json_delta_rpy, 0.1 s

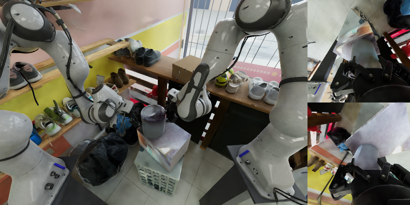R 341 -100 -47, 20 41 -89, -97 -6 -24, 88. L 315 77 -46, 11 -50 -86, 97 23 -1, 88. Camera -235 0 624, 73 -3 -69, -6 -100 -2

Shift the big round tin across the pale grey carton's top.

{"right": {"position": {"x": 0.0, "y": 2.6, "z": -0.1}}, "left": {"position": {"x": 0.8, "y": -3.0, "z": -0.3}, "grip": 1.00}}
